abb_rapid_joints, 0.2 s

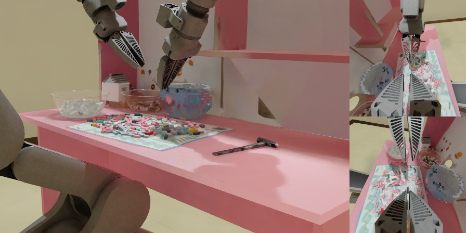R joints 17 -66 -119 -110 44 -15 45, 488 -94 124, 7 59 -81, 99 5 12, 5. L joints -17 66 110 -127 -61 33 -23, 478 7 179, 21 -63 -75, -98 -15 -15, 18. Camera -276 -986 258, 66 73 -19, 74 -67 0
T_ROB_R: MoveAbsJ [17.0,-66.2,-118.7,-109.6,44.2,-15.0,45.0], vmax, fine, tool0;
T_ROB_R: g_MoveTo 5.4;
T_ROB_L: MoveAbsJ [-16.6,66.2,110.0,-126.8,-61.3,32.6,-22.8], vmax, fine, tool0;
T_ROB_L: g_MoveTo 17.9;

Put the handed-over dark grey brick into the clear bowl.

T_ROB_R: MoveAbsJ [13.0,-65.9,-116.3,-106.7,44.5,-9.6,47.2], vmax, fine, tool0;
T_ROB_R: g_MoveTo 0.0;
T_ROB_L: MoveAbsJ [-13.1,66.6,108.5,-126.2,-61.3,30.2,-23.4], vmax, fine, tool0;
T_ROB_L: g_MoveTo 18.9;
